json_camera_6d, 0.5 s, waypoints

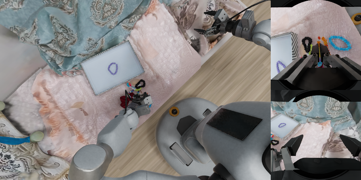R 314 -341 911, -70 -38 60, 53 -84 9, 98. L 50 28 1088, 30 -36 88, 36 90 24, 6. Camera 1143, 0 -12 -99
{"right": {"position": [0.314, -0.341, 0.911], "rotation": [-0.472, -0.382, -0.795, 0.531, -0.842, 0.089], "gripper": 0.098}, "left": {"position": [0.050, 0.028, 1.088], "rotation": [0.883, -0.248, -0.398, 0.362, 0.900, 0.243], "gripper": 0.006}}

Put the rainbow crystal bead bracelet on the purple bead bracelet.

{"right": {"position": [0.314, -0.341, 0.911], "rotation": [-0.472, -0.382, -0.795, 0.531, -0.842, 0.089], "gripper": 0.098}, "left": {"position": [0.048, 0.027, 1.080], "rotation": [0.862, -0.310, -0.402, 0.418, 0.882, 0.216], "gripper": 0.000}}
